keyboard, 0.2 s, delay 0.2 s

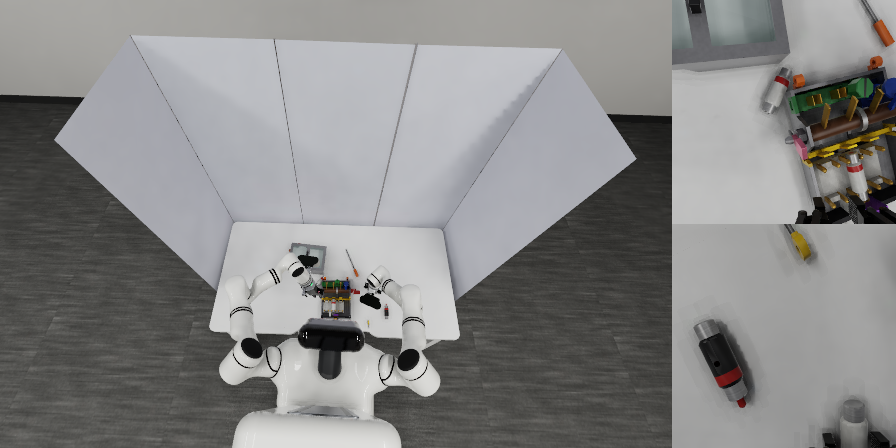R 203 1485 471, 7 98 16, -92 0 40, 35. L -67 1370 409, 23 97 -5, 95 -24 -22, 26. Camera 1504, 1 87 50, 100 -1 0

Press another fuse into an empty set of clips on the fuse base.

R> x26 L> x1
